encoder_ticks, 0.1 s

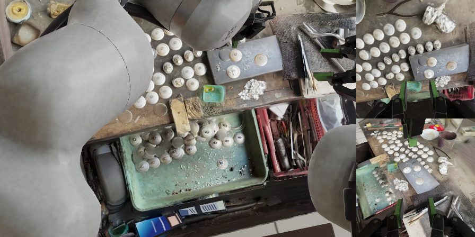R joints 57 30 -78 -147 90 96 -151, 450 -277 118, 32 77 -55, 93 -38 0, 44. L joints -21 28 -18 -104 12 130 -43, 514 -87 118, 1 1 -100, -3 -100 -1, 41. Camera 118 30 1101, 24 -2 -97, -8 -100 0
2695,2385,1162,379,3071,3141,330,44,1807,2372,1838,868,2181,3525,1564,41

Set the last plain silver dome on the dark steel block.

2695,2385,1162,379,3071,3141,330,44,1817,2357,1831,847,2169,3531,1577,40
